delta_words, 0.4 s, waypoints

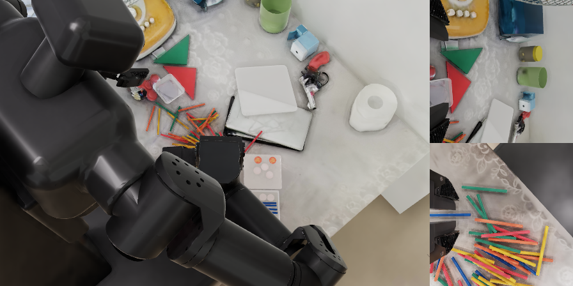R 13 1272 379, 0 100 0, 2 0 100, 15. L -183 1170 678, 69 58 43, 54 -3 -84, 82. Camera 1307, 0 93 36, 100 0 0

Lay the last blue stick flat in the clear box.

R down 21 near 1 tipaway 0 open 1
